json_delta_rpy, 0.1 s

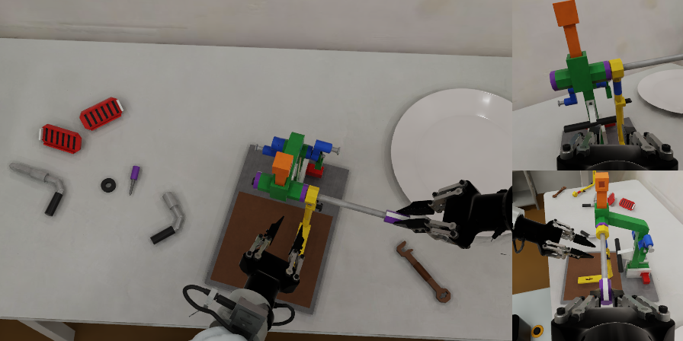R 445 -189 237, 15 69 -71, 98 -21 0, 18. L 449 -30 154, 88 -28 -39, -35 -93 -12, 33. Camera 113 -1 1092, 42 3 -91, 8 -100 0

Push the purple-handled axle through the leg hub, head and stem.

{"right": {"grip": 0.00}, "left": {"position": {"x": 0.2, "y": 8.2, "z": 4.2}, "rotation": {"roll": 2.8, "pitch": -1.1, "yaw": -3.2}, "grip": 0.38}}
